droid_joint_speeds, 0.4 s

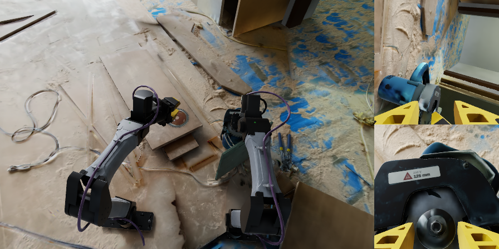R joints 1 78 76 -50 5 5, 359 -216 223, 62 -7 -78, -10 -100 2, 35. L joints -13 76 59 -9 25 -84, 382 51 264, 70 -60 -39, 36 -17 92, 27. Camera -166 -29 956, 56 4 -83, 8 -100 1

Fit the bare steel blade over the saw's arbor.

[0.01, 0.00, -0.03, 0.02, 0.00, 0.00, 0.67, 0.00, 0.00, 0.00, 0.00, 0.00, 0.00, 0.70]
